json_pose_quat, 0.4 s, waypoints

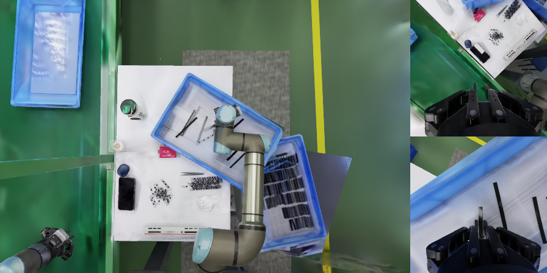R 834 -154 32, 0 0 -100, -90 -44 0, 17. L 369 440 349, 0 1 -100, -72 -70 0, 23. Camera 707 -73 1323, 4 0 -100, 0 -100 0
{"right": {"position": [0.834, -0.154, 0.032], "rotation": [0.001, -0.849, 0.528, 0.001], "gripper": 0.017}, "left": {"position": [0.369, 0.440, 0.349], "rotation": [0.003, -0.921, 0.389, 0.002], "gripper": 0.023}}

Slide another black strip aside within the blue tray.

{"right": {"gripper": 0.005}}
